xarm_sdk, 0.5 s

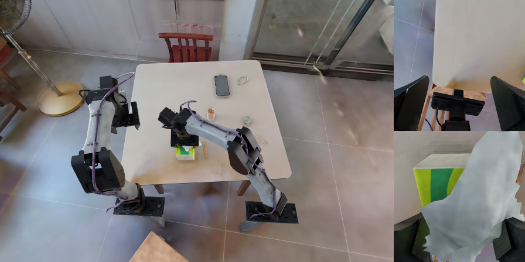R 264 97 63, 29 -1 -96, 4 -100 3, 69. L 277 345 176, 28 8 -96, 26 -97 0, 86. Camera -163 19 920, 51 3 -86, 5 -100 -1
right.set_servo_cartesian([263.6, 96.7, 63.0, 178.5, -16.6, 2.9])
right.set_gripper_position(675)
left.set_servo_cartesian([276.8, 345.3, 176.4, -180.0, -17.0, 14.9])
left.set_gripper_position(838)

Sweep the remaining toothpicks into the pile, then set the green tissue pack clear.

right.set_servo_cartesian([274.6, 9.1, 95.6, 178.8, -16.8, 2.8])
right.set_gripper_position(274)
left.set_gripper_position(846)
